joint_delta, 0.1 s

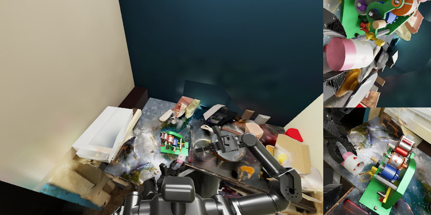R joints -164 -74 141 -106 -160 73 -18, 356 -200 305, 18 64 -75, 38 -74 -55, 82. L joints 7 30 -41 -147 53 26 34, 335 -78 139, 73 -64 -22, -48 -72 50, 61. Camera -75 76 1192, 70 -1 -71, -2 -100 0

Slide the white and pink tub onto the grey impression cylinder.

R500500500500500500500501 L500495500507511502535459
